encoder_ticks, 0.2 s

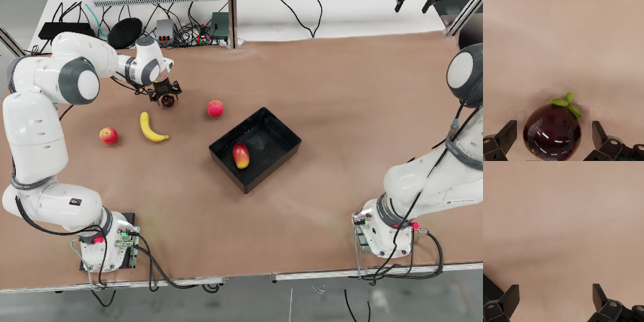R joints -7 6 0 -82 2 87 -2, 579 -588 472, -5 2 -100, -6 -100 -2, 84. L joints -12 37 -6 -105 6 143 -40, 610 343 20, 0 1 -100, 35 -94 -1, 84. Camera -249 9 1076, 44 -1 -90, -4 -100 -1
1966,2117,2042,1111,2068,3038,2028,84,1908,2473,1982,851,2113,3677,1590,84

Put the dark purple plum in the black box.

1966,2117,2042,1111,2068,3038,2028,84,1908,2473,1982,851,2113,3677,1590,44
